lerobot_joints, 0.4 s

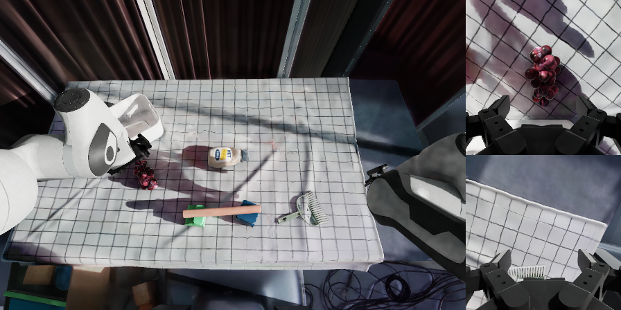R joints 17 -9 -40 -151 -10 143 11, 392 -404 158, 0 0 -100, -94 -34 0, 85. L joints 17 12 -11 -134 3 145 104, 517 304 123, 0 0 -100, -58 82 -1, 85. Camera 212 -17 869, 40 1 -91, 1 -100 -1
{"right_j1.pos": 17.3, "right_j2.pos": -9.5, "right_j3.pos": -40.3, "right_j4.pos": -151.2, "right_j5.pos": -10.2, "right_j6.pos": 143.4, "right_j7.pos": 11.1, "right_grip.pos": 100, "left_j1.pos": 16.9, "left_j2.pos": 11.6, "left_j3.pos": -10.6, "left_j4.pos": -133.6, "left_j5.pos": 3.3, "left_j6.pos": 145.1, "left_j7.pos": 103.5, "left_grip.pos": 100}

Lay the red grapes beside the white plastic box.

{"right_j1.pos": 17.3, "right_j2.pos": -9.4, "right_j3.pos": -40.3, "right_j4.pos": -151.2, "right_j5.pos": -10.2, "right_j6.pos": 143.4, "right_j7.pos": 11.1, "right_grip.pos": 100, "left_j1.pos": 16.9, "left_j2.pos": 12.0, "left_j3.pos": -10.6, "left_j4.pos": -133.4, "left_j5.pos": 3.3, "left_j6.pos": 145.3, "left_j7.pos": 103.4, "left_grip.pos": 100}
